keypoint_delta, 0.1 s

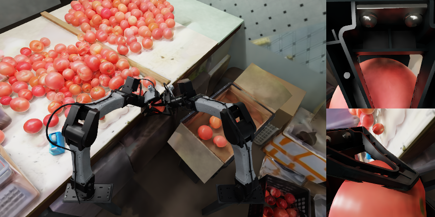R -19 793 548, -94 33 -8, 33 94 0, 69. L -6 795 556, 86 51 6, 9 -2 -100, 70. Camera 923, 2 82 57, 100 -2 0

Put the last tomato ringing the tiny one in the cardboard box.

R499497500503502498497493501 L500500500500500504501500495
